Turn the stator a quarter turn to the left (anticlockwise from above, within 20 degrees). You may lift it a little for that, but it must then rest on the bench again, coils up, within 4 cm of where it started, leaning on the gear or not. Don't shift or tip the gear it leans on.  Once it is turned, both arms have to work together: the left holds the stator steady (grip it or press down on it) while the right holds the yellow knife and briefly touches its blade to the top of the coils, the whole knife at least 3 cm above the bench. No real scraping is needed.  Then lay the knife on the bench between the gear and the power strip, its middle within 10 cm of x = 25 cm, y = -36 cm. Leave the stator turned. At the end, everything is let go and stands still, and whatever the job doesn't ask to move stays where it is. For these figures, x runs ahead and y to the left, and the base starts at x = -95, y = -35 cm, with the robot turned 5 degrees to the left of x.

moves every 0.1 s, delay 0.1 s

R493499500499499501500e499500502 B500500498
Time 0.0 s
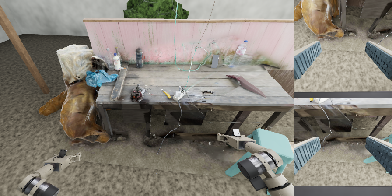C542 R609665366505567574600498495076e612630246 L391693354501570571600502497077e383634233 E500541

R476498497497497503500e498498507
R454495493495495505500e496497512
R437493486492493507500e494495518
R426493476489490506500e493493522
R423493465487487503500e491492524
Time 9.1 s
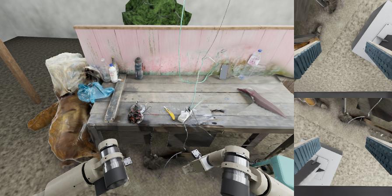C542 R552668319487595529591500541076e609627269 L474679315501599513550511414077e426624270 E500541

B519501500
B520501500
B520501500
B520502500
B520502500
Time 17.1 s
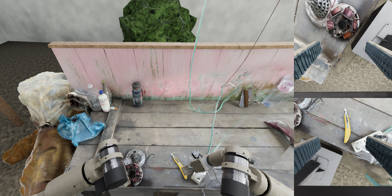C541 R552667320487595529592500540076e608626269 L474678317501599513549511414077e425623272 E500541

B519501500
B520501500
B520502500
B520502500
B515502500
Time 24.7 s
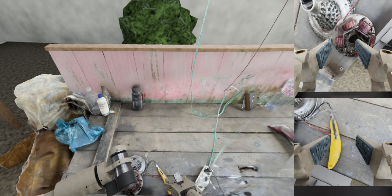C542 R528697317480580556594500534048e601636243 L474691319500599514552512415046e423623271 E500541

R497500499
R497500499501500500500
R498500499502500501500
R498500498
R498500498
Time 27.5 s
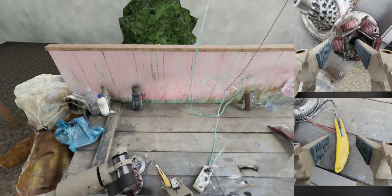C542 R524702316480576562595500531048e599637240 L474697319500599513551511415046e423623271 E500541

R500502500 L500502500
R500502500 L500502501
L500502501
R500501500 L500502500
R500502500 L500502500
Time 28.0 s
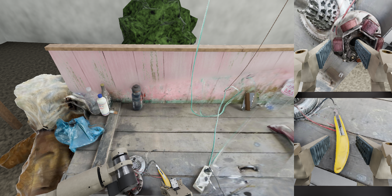C542 R524703316480576562595500531048e599637240 L474698320500599513551511415046e423623271 E500541

L500503500
R500502500 L500503500
R500502500 L500502501
R500501500 L500502501
R500502500 L500502500
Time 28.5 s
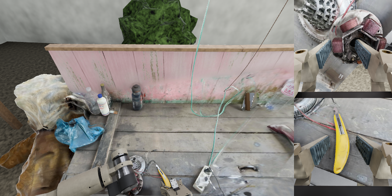C542 R524704316480576562595500531048e599637240 L474699320500599513551511415046e423623271 E500541

R500502500 L500502500
R500501500
hold
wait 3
L500501500500500500495
L500501500500500500495
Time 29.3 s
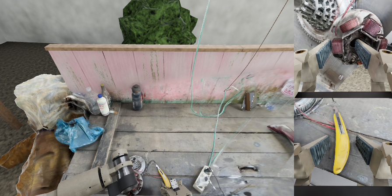C542 R524704316480576562595500531048e599637240 L474700320500599513551511415045e423623271 E500541

L500500500500500500492
L500500500500500500492
L500500500500500500492
L500500500500500500492
L500500500500500500492
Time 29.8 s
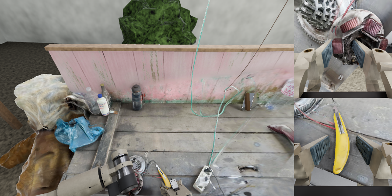C542 R524704316480576562595500531048e599637240 L474700320500599513551511415036e423623271 E500541

L500500500500500500495
L500500500500500500506
hold
hold
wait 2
R500500500500500500460 L500498499
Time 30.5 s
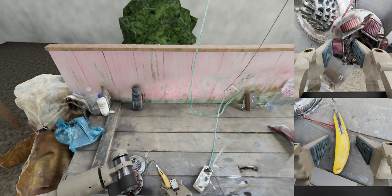C542 R524704316480576562595500531048e599637240 L474700320500599513551511415036e423623270 E500541

R500500500500500500460 L500495498499501499500
R500500500500500500464 L500495498500498499500
R500500500500500500475 L499496499500494499500
R500500500500500500475 L498497497500490499500
R500500500500500500475 L497498497500486498500
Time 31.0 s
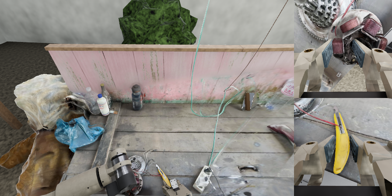C542 R524704316480576562595500531026e599637240 L473698319500599513559510420036e423624269 E500541

L498500497500484497500
L498500497500483498500
L498500496499483498500
L498500496500483498500
R500495500 L498500496500483498500e497503497
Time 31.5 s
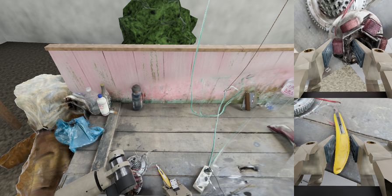C542 R524704316480576562595500531026e599637240 L472698317500599513582507444036e423626265 E500541

R500490500 L499501496499483497500e496503499
R500488500 L498500498500486498500
R500487500 L499500497500489499500
R500487500 L500500498500489498500
R500492500 L500500499500493499500e495501503
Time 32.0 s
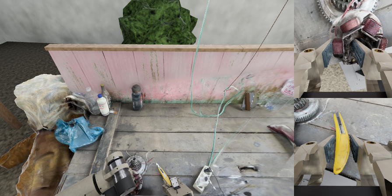C542 R524698316479576562595500531026e599637240 L471698315501599513595503468036e423628263 E500541

R500492500 L500501498500494499500e494501504
R500488500 L499500499501491499500
R500487500 L500500497500489499500
R500492500 L500500498499493499500
R499492499498499499490 L500500499500494499500
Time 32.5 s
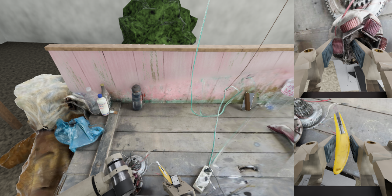C542 R524693316479576562595500531026e599637241 L471698314501599512598501483036e423628262 E500541

R498488498497497498490 L500500498500491499500e496501501
R497486498498497499490 L501500497500490498500e496501502
R498490498498498499490 L500499500501493499500
R497491497497497498490 L500500498500491499500
R496489496495496498490 L501500497500487498500
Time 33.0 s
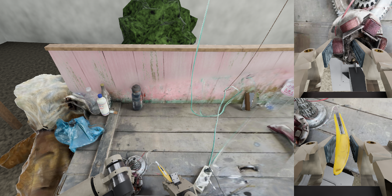C542 R523687314479580556593499536026e596636244 L471698313501599513600499501036e422629261 E500541

R496490497496496498490 L501500497500490499500
R495490497496495497490 L501501496499488498500e498501501
R495490495494494497490 L501501496499483497500e497501500
R494490495494494497490 L500500497500483498500
R494491494494494496490 L502501496500483498500
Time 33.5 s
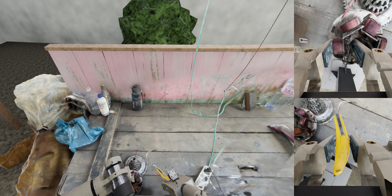C542 R520682311479587545589498546026e592634250 L471699311501599512595495530036e423630259 E500541

R494491494494494497490 L502502496500485498500
R494492495494493497490 L502502497500487498500
R494493495494493496490 L502503499500491499500e495500505
R493493495494494496490 L501503499500495500500e492500509
R492494495494494497490 L499502502
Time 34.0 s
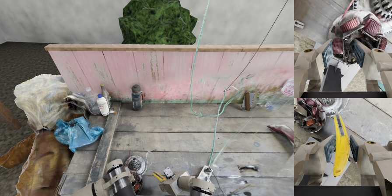C542 R517678307481593531582498557026e585630258 L472700310501599513587493550036e424630257 E500541

R491494495495495497490 L501503501
R494496496497497498490e496491516
R494499497498497499490e500492515
R494500499498498498490 L500501500
R492500498498498499490 Le494500505
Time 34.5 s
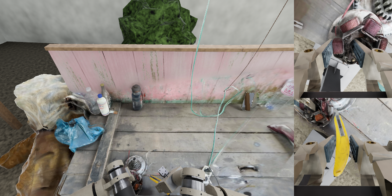C542 R513676305483596523578499562026e581626264 L472701310501599513586493550036e423630258 E500541

R493500497498498499490 L500501500e494500506
R494500498
R494501499e501495509
R496502499e503495511 L500501500
R498502500 L500502500
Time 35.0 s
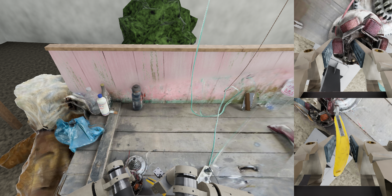C542 R510677304483596521577499564026e579623267 L472701310501599513587493550036e422630259 E500541

R496502499
R496501499
R497501499e502496507
R497502500e503495509
R499501501 L500501499
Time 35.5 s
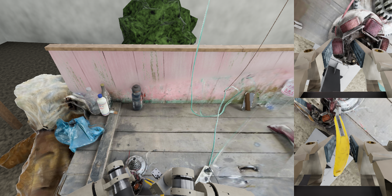C542 R508678304483596521577499564026e579622269 L472701310501599513587493550036e422630259 E500541

R499501500
R498501500
R498501499
R498501499e502496507
R498501500e503495509
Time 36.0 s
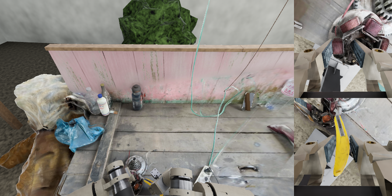C542 R506678303483596521577500564026e578621270 L472701310501599513587493550036e422630259 E500541

R499501501
hold
R498501499
R498501499
R498501500e502495507
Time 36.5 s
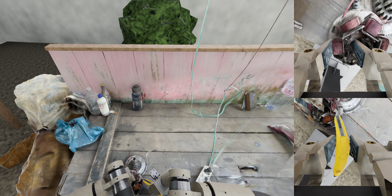C542 R506679303484596521577499564026e578620272 L472701310501599513587493550036e422630259 E500541

R498501500e502494508
hold
hold
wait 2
R498501500
R497501501
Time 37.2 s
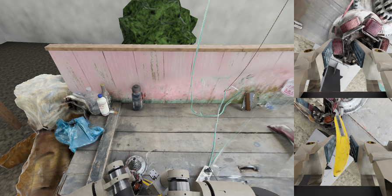C542 R505679303484596521577499564026e578618274 L472701310501599513587493550036e422630259 E500541

R497501501
R497502500
R497502500e500495507
R498502500e502494508
R501502502
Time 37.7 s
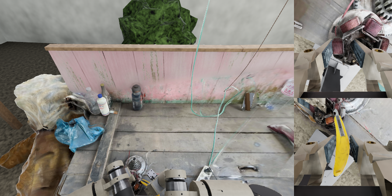C542 R503680304483596521577499564026e578617275 L472701310501599513586493550036e422630259 E500541

R501502501
R500502500
R500502500
R500502500
R500502500
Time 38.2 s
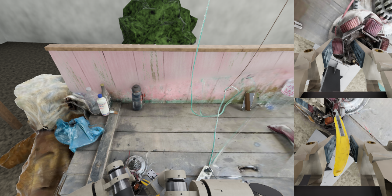C542 R503681304483596521577499564026e578617276 L472701310501599513586493550036e422630259 E500541

R500502500e502497505
R500503500e503496505
hold
R501501500
R501502500
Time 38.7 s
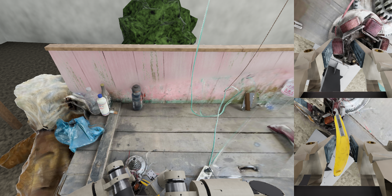C542 R503682304483596521577499564026e579616277 L472701310501599513586493550036e422630259 E500541

R500503500
hold
hold
hold
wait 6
R504495501 L500501500500500500514
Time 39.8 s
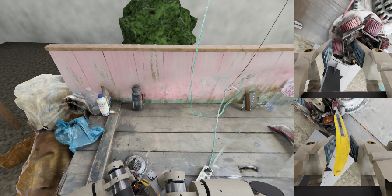C542 R503683304484596521577499564026e579616277 L472701310501599513586493550036e422630259 E500541

R508491501 L500501500500500500511
R506494501 L500501499500500500507
R506498505
R508500510502501501490
R509500511503501502490
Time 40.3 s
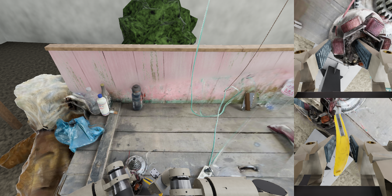C542 R507681306483596522577499563026e583616278 L472702310501599513587493550047e422630259 E500541

R510500509502501502490
R510500510502502501490
R508500508
R506501508502501502490
R507503511503502502490
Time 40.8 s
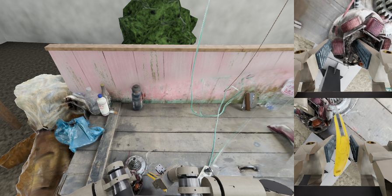C542 R512681311480594527579499562026e589618278 L472702310501599513587493550047e422630259 E500541

R508505511502502501490
R507504511502502502490
R508504511503502502490
R508504511503502501490
R507504510502502501490
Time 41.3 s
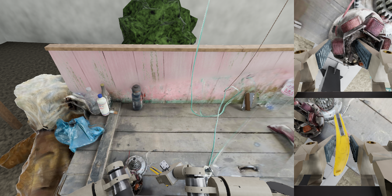C542 R516683318479592532581498558026e594620277 L472702310501599513587493550047e422630259 E500541

R505503508
R506503508502501502490 L500498500
R507504511503502502490 L500497500
R508505511502502501490 L500497500
R507504511503502502490 L500497500
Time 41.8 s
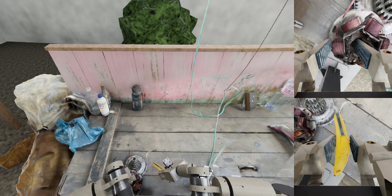C542 R519685323477590536583498556026e599621276 L472701310501599513586493550047e422630259 E500541

R507504511503502502490 L500497500
R508504510502502501490 L500497500
R508504511502502501490 L500497500
R505503508502501501490 L501497499
R506503508502501502490 L501496499
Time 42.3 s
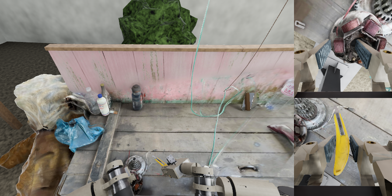C542 R522687329476588542584498554026e603622275 L472699310501599513586493550047e422630259 E500541

R507504510502502502490 L500495500
R508504511503502501490 L500495500
R507504511503502502490 L500495499
R508504511502502502490 L500495499
R508504511502502501490 L500495500
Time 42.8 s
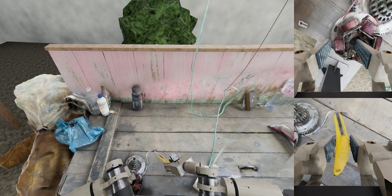C542 R526689335474584547586499551026e607623273 L471697309501599513586493550047e422630259 E500541

R507504511503502501490 L500494500
R505503508 L501495499
R506505507501501501490 L500495499
R506507509502502502490 L499493499
R507508509502502502490 L499492500
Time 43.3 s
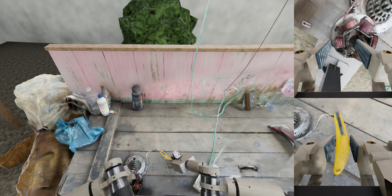C542 R529692340473582551588499548026e609624272 L471694309501599513586493550047e422630260 E500541

R507507509502502501490 L499491500e497499504
R507507510503502501490 L499491499
R506507509503501502490 L499492500
R504505505 L500496500
R502505502 L498494500
